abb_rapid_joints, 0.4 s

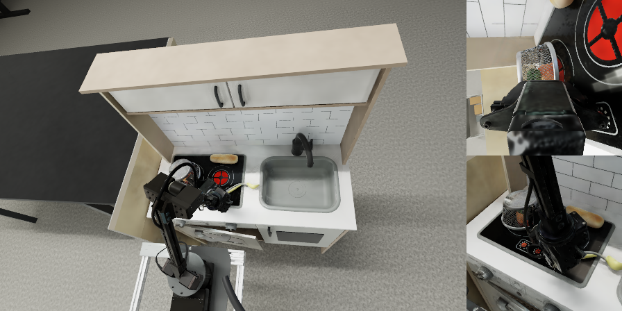R joints -24 23 54 98 70 -77, 272 39 44, 56 75 -35, -21 -27 -94, 42. Camera -10 -252 766, 45 20 -87, 7 -98 -19
MoveAbsJ [-23.8,23.4,54.0,98.4,69.8,-77.0], vmax, fine, tool0;
g_MoveTo 42.1;

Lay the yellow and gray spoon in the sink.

MoveAbsJ [-23.6,19.8,54.7,97.1,64.2,-73.7], vmax, fine, tool0;
g_MoveTo 43.1;
